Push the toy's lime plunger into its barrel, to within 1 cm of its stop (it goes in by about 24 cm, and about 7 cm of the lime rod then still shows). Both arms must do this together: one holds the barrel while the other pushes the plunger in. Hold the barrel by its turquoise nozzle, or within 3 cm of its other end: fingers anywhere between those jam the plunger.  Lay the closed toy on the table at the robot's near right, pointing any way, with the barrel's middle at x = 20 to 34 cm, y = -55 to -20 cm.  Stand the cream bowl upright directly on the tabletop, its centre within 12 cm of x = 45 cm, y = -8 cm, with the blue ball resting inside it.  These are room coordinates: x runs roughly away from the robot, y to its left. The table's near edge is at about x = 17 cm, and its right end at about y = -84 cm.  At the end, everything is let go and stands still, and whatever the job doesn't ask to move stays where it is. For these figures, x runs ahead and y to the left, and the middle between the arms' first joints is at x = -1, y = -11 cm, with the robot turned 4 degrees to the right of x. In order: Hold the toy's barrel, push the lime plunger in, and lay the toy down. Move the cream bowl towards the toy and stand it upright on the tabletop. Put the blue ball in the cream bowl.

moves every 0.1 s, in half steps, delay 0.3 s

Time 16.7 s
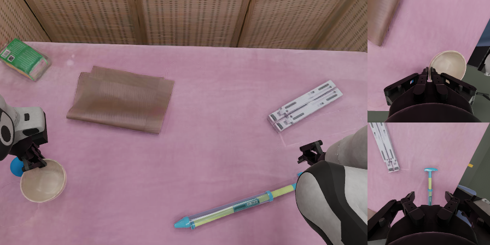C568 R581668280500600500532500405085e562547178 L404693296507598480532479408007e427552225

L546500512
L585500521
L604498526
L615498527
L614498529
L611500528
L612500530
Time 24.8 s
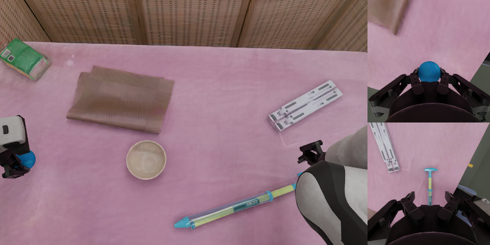C568 R581668280500600500532500405085e562547178 L394691298500600500533500406053e426550219

L615496502
L617498500
L618498502
L616498503
L615498504
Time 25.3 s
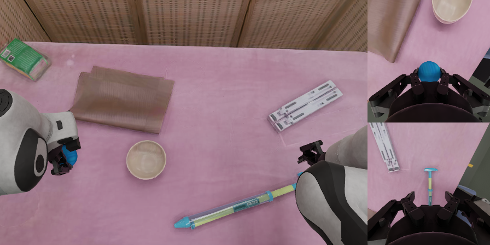C568 R581668280500600500532500405085e562547178 L426688299500600500533500406053e433548212

L616500506
L617502505
L603500503
L589500505
L558500504
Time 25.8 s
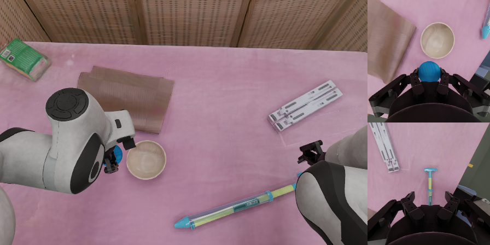C568 R581668280500600500532500405085e562547178 L457687300500600501533501406053e439548213

L541500503
L521500501
L516498500
L508500501
hold
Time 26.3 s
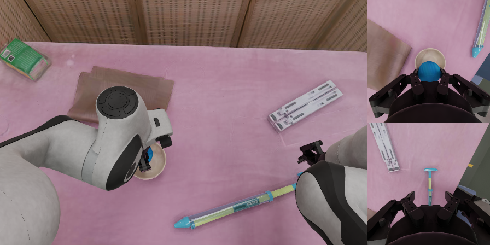C568 R581668280500600500532500405085e562547178 L475687301500600500534500406053e442549217

hold
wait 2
L500522497
L502544496
L502564499
L501566502
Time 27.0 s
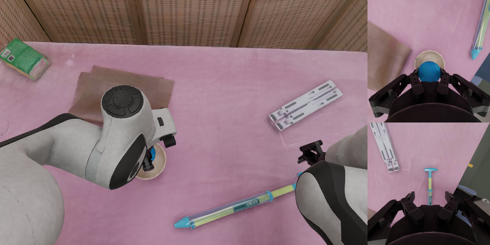C568 R581668280500600500532500405085e562547178 L477688301500600500534500406053e443550219

L498546504
L500530503
L501514502
L501512502
L501506502500500500514
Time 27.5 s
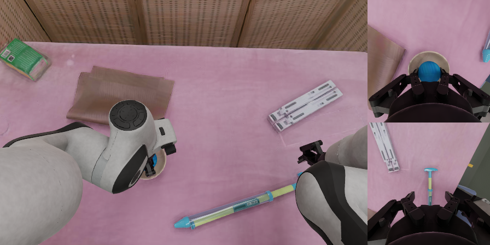C568 R581668280500600500532500405085e562547178 L477702300500600500534500406053e444554230

L500500503500500500513
L500498500500500500513
L499498498500500500507
hold
hold
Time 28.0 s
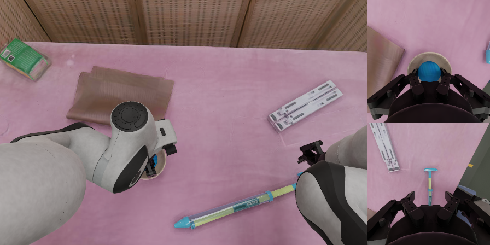C568 R581668280500600500532500405085e562547178 L477704301500600500534500406063e445555232

hold
L499472498
L499446498
L495404494500500500519
L490386488500500500519
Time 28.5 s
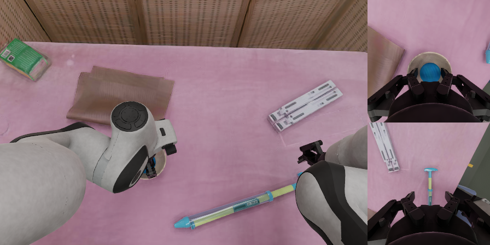C568 R581668280500600500532500405085e562547178 L477703301500600500534500406066e444554229

L478388482499500498515
L469400478497500500507
L473434483
L484454490
L496484495
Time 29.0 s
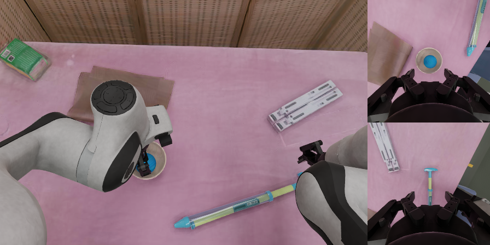C568 R581668280500600500532500405085e562547178 L474677299500600500534500406085e441548209

hold
hold
hold
hold
hold
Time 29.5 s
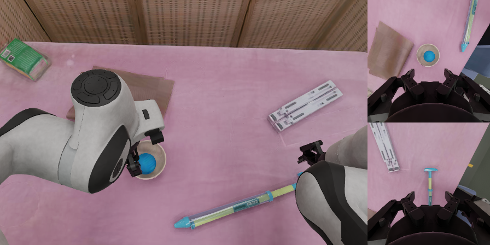C568 R581668280500600500532500405085e562547178 L471669297500600500534500406085e439547199

hold
hold
hold
hold
hold
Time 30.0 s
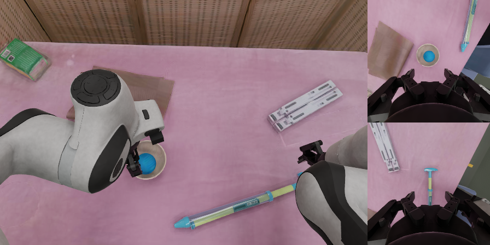C568 R581668280500600500532500405085e562547178 L471669297500600499534500406085e439547199

hold
hold
hold
hold
hold
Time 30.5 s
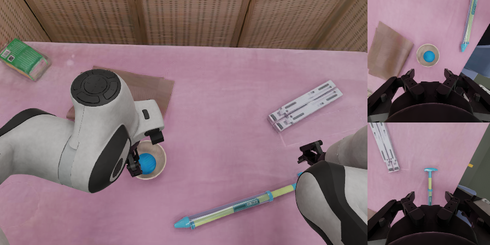C568 R581668280500600500532500405085e562547178 L471669297500600499534500406085e439547200

hold
hold
hold
hold
hold
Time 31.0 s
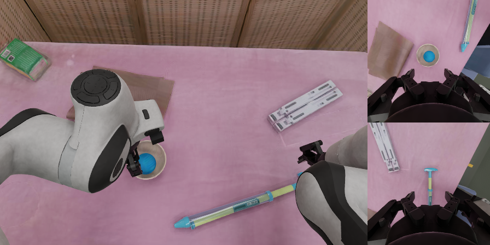C568 R581668280500600500532500405085e562547178 L471669297500600499534500406085e439547200

done
